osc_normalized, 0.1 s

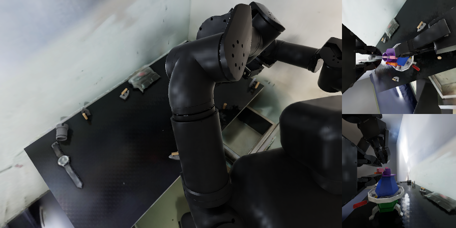R 462 59 202, -26 97 1, -2 1 -100, 26. L 447 126 250, 1 49 -87, -100 1 0, 12. Camera -29 326 767, 54 -12 -83, -21 -98 1

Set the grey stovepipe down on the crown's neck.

[0.004, -0.016, 0.000, 0.000, 0.000, 0.000, 0.44, 0.000, -0.005, 0.011, 0.000, 0.000, 0.000, 0.73]
